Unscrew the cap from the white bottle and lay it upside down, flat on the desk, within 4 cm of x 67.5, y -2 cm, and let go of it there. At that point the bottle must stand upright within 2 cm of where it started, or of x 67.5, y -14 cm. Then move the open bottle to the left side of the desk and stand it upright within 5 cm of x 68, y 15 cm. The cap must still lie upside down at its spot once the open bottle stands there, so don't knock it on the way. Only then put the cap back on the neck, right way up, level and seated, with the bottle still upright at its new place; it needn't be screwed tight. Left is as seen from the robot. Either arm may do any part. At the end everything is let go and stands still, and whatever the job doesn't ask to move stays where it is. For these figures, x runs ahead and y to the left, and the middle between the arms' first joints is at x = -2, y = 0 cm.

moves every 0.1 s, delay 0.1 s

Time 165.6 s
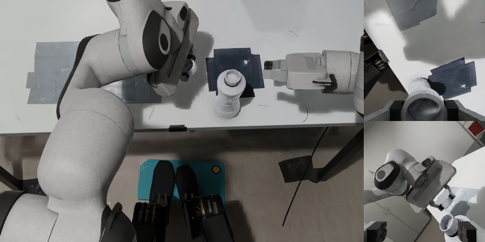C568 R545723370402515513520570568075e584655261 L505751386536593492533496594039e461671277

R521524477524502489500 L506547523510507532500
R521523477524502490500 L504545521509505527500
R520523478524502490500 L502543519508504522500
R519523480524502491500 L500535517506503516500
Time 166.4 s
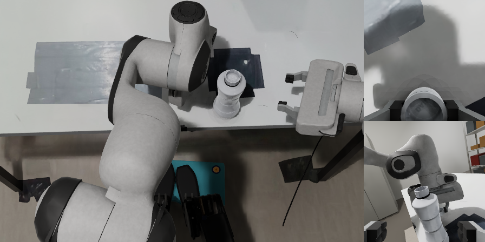C568 R557741365407523527532521592075e586655260 L507777391505600496540502592039e472686283

R491546496521503495500 L499507509505501505500
R482546501515502497500 L500505508505501505500
R475542505510501498500 L500504507504501505500
R474531506505500500500 L500501507504501505500
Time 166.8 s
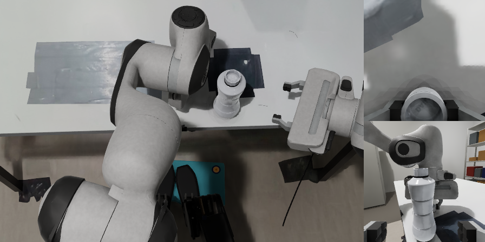C568 R555754365409523534535502594075e588658264 L506780391505600496540502592039e473688284

R476521507503500501500 L500498507504501505500
R485510507 L500497507504501505500
R492503505 L500497507504501505500
R497499503 L500497507504501505500
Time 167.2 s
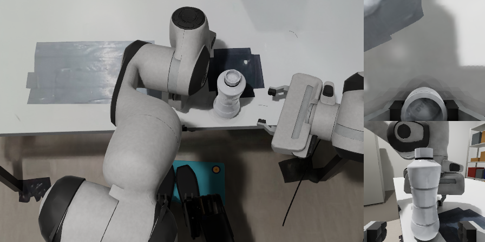C568 R549760367408522533534501594075e588661268 L506781391505600496540502592039e473688284

R499497502 L500497507504501505500
R498497501 L501497506504501504521
R498498500 L501497505503501503521
R498499499 L501486503501500502514
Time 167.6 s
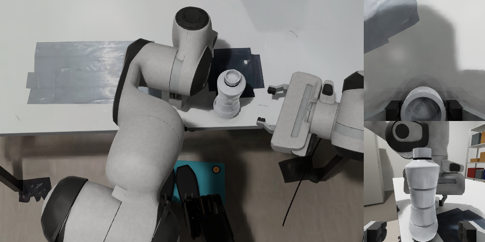C568 R549759367408522534535501594075e588661268 L507780393501600499541500591060e474689284

R498499499 L499475501
R499500498 L498464500
R500500498 L497457497
R500501498 L497457494
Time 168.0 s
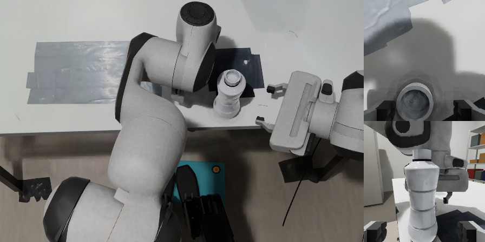C568 R548759368408521534535500594075e588661268 L507774395500600502541499591060e474688283

R501501498 L497461492
R501501498 L497473490
R501500498 L496484490
L496492490
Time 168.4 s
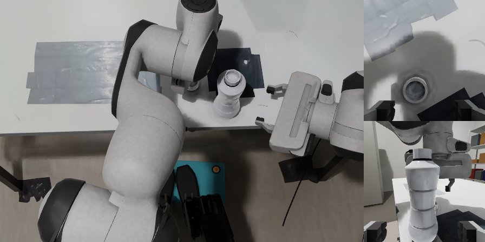C568 R548759367408521534535500594075e588661268 L507765396500600502541498591060e474685282

L496495490
L496495490
L496495491
L497495493
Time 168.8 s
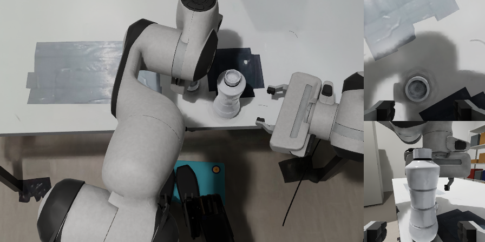C568 R549759367408521534535500594075e588661268 L507765395500600500541500591060e473685282

L497496494
L499498496
L500500498
hold
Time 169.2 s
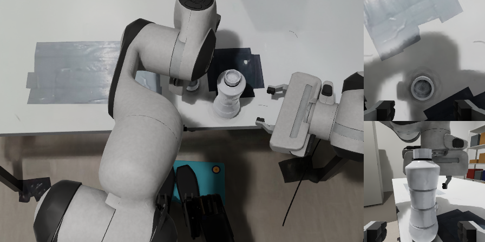C568 R549759367408521534535500594075e588661268 L506763393500600499540501592060e473683281

L502502500
L502501501
L502501502
L501500502
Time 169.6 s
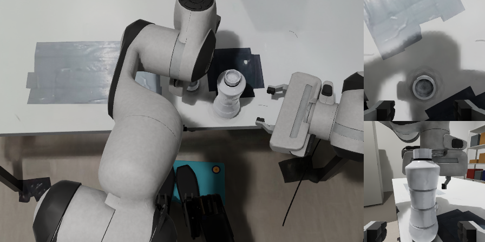C568 R549759367408521534535500594075e588661268 L506764393500600499540501592060e473682281

L500500502
L500500503
L500500503
L500500503
R485503506 L496484499504504495500
R469506512 L491467496507507490500
R458510517 L481446487510511483500
R451515520 L472431476512514477500
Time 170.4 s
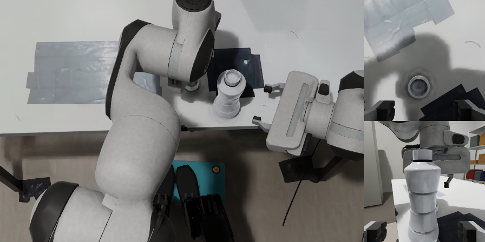C568 R543759368409520535536500593075e587662269 L506758395505600507545492589060e469676277

R457516520 L462426464512515473518
R465515521501500500500 L455429454513516472518
R476513521 L448439447513516472511
R483512519 L445448443514516473500
